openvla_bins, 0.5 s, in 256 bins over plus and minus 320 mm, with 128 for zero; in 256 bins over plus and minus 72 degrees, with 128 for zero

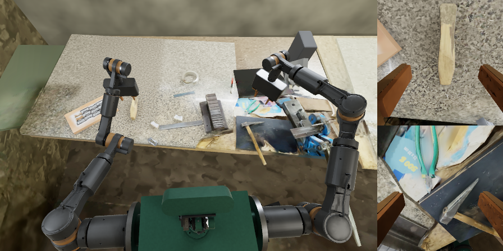R 372 -138 1053, 0 47 88, 71 62 -33, 61. L -316 -142 1073, 0 37 93, 100 -3 1, 55. Camera 996, 0 -48 -88

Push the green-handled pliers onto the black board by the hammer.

125 123 145 128 128 128 209 127 128 128 127 128 128 195
